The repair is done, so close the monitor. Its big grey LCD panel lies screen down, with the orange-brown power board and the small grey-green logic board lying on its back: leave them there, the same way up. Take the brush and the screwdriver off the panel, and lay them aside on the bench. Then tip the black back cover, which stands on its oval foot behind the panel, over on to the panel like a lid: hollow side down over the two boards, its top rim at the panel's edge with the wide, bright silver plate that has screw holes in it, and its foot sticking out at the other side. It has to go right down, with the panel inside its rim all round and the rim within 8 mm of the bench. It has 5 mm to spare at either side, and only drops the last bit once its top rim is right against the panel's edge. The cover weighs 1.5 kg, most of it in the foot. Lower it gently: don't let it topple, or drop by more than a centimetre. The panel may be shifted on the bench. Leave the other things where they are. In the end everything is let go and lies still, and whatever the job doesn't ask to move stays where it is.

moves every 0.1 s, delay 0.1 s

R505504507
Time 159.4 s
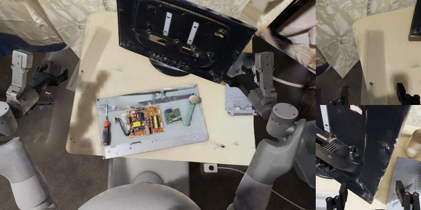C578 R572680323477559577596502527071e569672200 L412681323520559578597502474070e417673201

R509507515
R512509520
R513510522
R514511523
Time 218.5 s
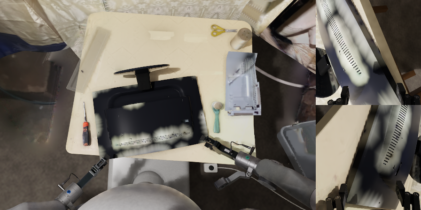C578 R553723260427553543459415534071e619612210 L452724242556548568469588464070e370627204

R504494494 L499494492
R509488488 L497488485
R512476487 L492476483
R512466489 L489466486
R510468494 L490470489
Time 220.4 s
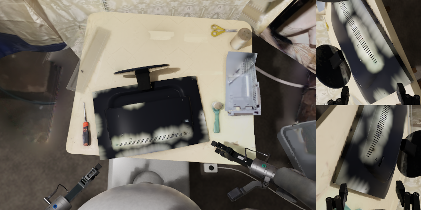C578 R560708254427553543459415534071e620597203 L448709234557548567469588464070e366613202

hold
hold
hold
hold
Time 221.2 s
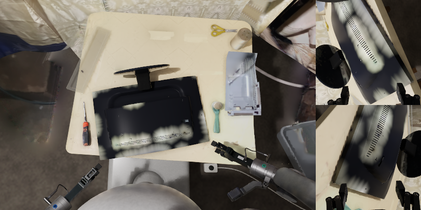C578 R560708254427553543459415534071e620597203 L448709234557548567469588464070e366613202

done
